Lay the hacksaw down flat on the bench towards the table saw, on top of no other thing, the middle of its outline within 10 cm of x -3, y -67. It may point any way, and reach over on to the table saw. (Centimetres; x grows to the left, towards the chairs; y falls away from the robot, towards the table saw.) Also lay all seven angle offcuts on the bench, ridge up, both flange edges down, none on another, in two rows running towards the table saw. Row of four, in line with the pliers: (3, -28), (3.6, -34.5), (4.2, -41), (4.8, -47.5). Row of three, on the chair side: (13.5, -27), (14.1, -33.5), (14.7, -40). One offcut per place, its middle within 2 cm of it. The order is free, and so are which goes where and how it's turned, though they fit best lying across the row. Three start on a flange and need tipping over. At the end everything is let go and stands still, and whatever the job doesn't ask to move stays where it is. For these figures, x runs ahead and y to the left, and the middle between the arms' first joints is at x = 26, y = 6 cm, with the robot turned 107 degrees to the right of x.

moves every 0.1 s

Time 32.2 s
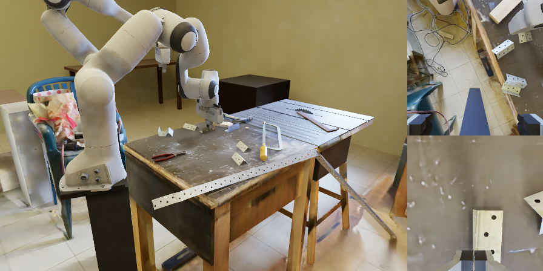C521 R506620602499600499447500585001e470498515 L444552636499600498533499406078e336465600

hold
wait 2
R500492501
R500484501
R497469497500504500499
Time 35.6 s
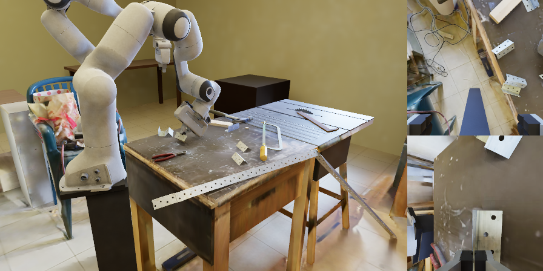C521 R473616564446570454554571546001e463491516 L444552636499600498533499406078e336465600

R500496498
R500495498
R500496498
R500496498
R500496498
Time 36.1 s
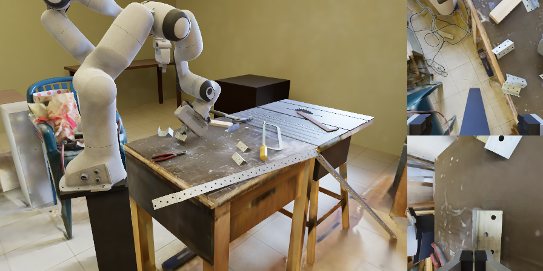C521 R474616564446570454553571545001e463491516 L444552636499600498533499406078e336465600

R500496498
R500497498
R500497498
R500497498
R499498498
R499499498
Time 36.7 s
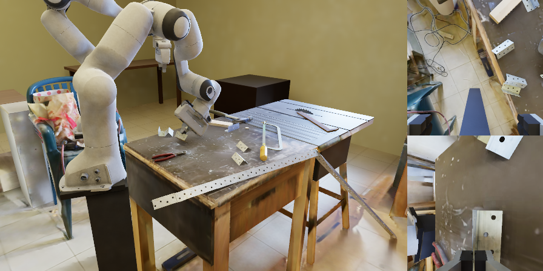C521 R474615564446570454554571545001e463490516 L444552636499600498533499406078e336465600

R498500498
R498500498
R498500498
hold
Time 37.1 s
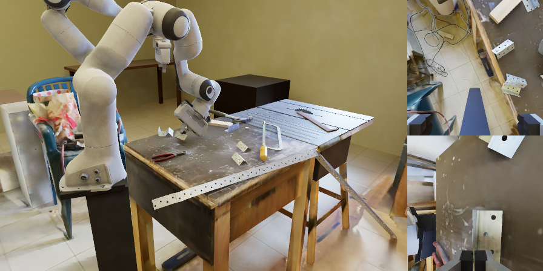C521 R473615564446570454553571545001e463490516 L444552636499600498533499406078e336465600

hold
hold
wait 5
R500506501
R500510501
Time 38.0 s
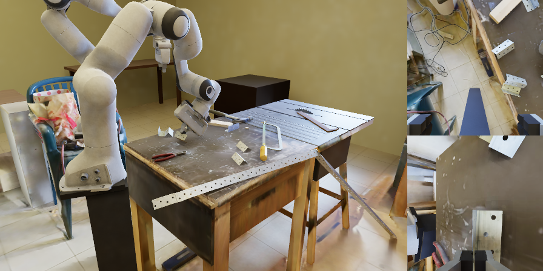C521 R473615564446570454553571546001e463490515 L444552636499600498533499406078e336465600

R500514501501499500499
R501518501
R502521502
R503523502
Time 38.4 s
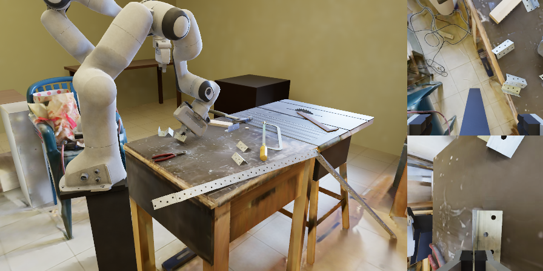C521 R473616564446571455554570547001e463490515 L444552636499600498533499406078e336465600

R505522503
R507523505
R508522506500500499499
R509522507
R510522508
R511522509
R512522509
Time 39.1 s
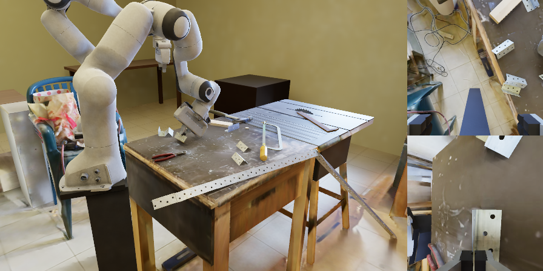C521 R473617564446572455554570547001e463490515 L444552636499600498533499406078e336465600

R512522510500500498499
R512520510
R512519509501499497499
R512517509501499496499
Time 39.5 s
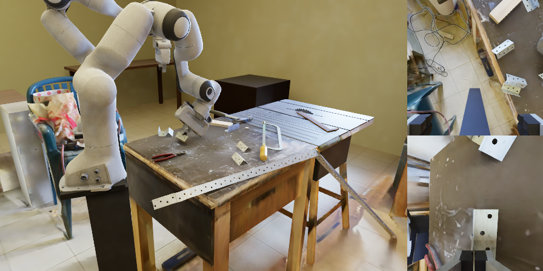C521 R475617566447573457555568548001e463491515 L444552636499600498533499406078e336465600

R512516509502499496499
R512513508502499495499
R511511508503499494499
R510509507503499494499
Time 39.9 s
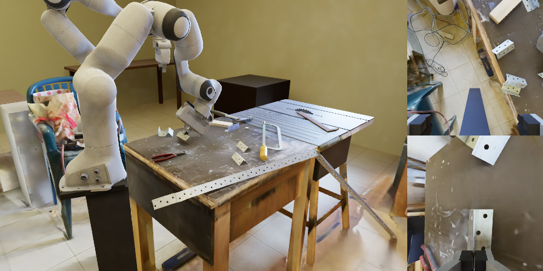C521 R477617567448576459557566550002e463490515 L444552636499600498533499406078e336465600

R509508505502498494499
R507507502501498496499
R505507500500498497499
R504507499499498497499
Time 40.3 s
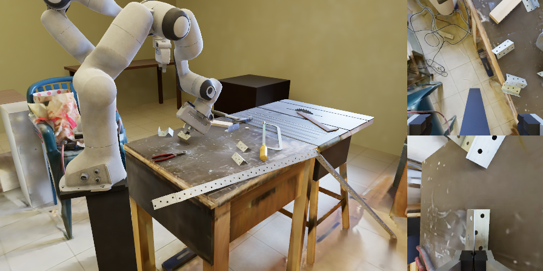C521 R478617569450577461558563551002e463490515 L444552636499600498533499406078e336465600

R504507499499498497499
R504507498499498497499
R504507498499498497499
R504507498499498497499
R503507498499498497499
R503507498499498498499
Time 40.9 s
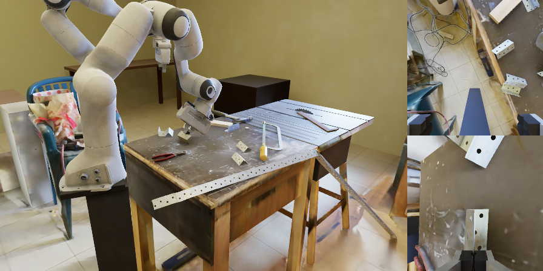C521 R478617569450578461559563551002e463490515 L444552636499600498533499406078e336465600

R502507498499498498499
R502507498
R504514499
R505522500
R506519501
R507516502
R508513503
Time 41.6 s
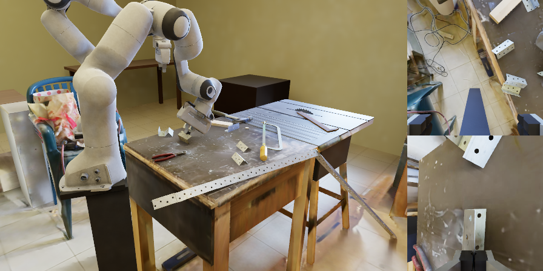C521 R479617569451579462559562552002e463490515 L444552636499600498533499406078e336465600

R509511504
R512507506499499498515
R514503509500499496515
R515502510502499494514
R514501510503500493500
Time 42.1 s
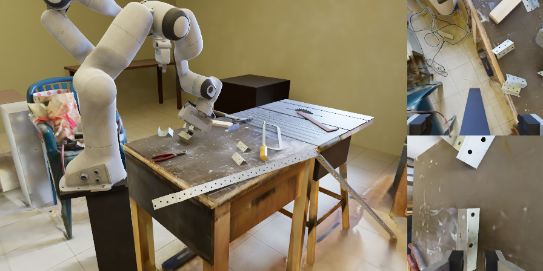C521 R481617571454581464561558554017e463490515 L444552636499600498533499406078e336465600

R511498508504500492500
R509495505505500490500
R506490501506500489500
R503486497506500489500
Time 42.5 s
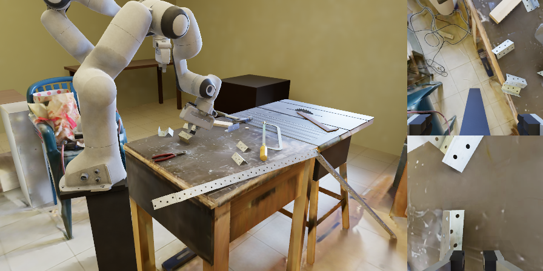C521 R484618574460587470565550558016e462489515 L444552636499600498533499406078e336465600

R501482495508500486500
R500480494510500483500
R496482489512500481532
R492484484512501481532
